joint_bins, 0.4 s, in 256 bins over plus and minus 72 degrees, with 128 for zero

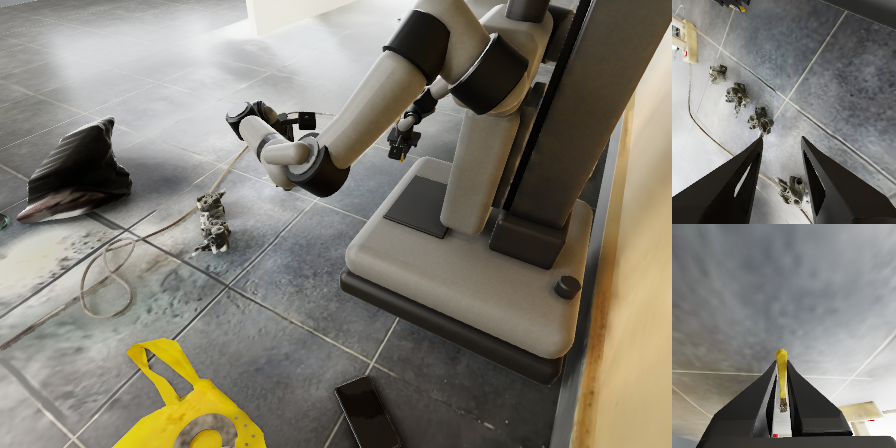R joints -4 78 -42 -114 -35 26 -50, 295 -386 53, 2 -20 -98, 99 11 0, 11. L joints -32 34 -35 -91 -23 -32 -76, 464 35 241, -9 -49 -87, -55 75 -37, 45. Camera -100 738 782, 38 -64 -67, -86 -51 -1

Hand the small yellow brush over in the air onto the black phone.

125 129 124 121 119 128 123 0 128 128 128 128 128 128 128 129
